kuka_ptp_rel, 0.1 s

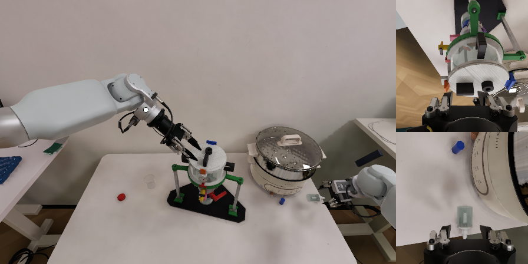R joints -23 28 -18 61 -19 7 -54, 563 -552 64, 38 1 -93, 93 0 38, 57. L joints -41 -58 81 -71 117 -7 -67, 536 6 369, -15 -69 -70, 97 -23 2, 48. Camera 100 -9 833, 76 2 -65, 2 -100 -1

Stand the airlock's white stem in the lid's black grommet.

R: PTP_REL {A1 0.35, A2 1.07, A3 -0.27, A4 -1.61, A5 -0.67, A6 0.58, A7 0.59}
R: GRIP(57.9)
L: GRIP(49.3)
